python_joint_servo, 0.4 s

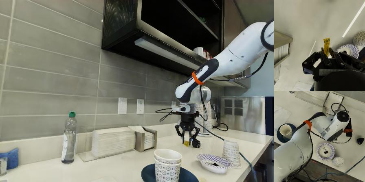R joints -3 26 -18 -100 11 124 -138, 623 -204 82, 0 3 -100, -92 -40 -1, 26. Camera 232 527 295, 76 -65 8, -65 -75 6
arm.servo_j([-0.046, 0.450, -0.316, -1.747, 0.183, 2.172, -2.402])
arm.gripper.move(0.026)

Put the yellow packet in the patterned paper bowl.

arm.servo_j([-0.014, 0.087, -0.375, -2.292, 0.030, 2.382, -2.383])
arm.gripper.move(0.000)
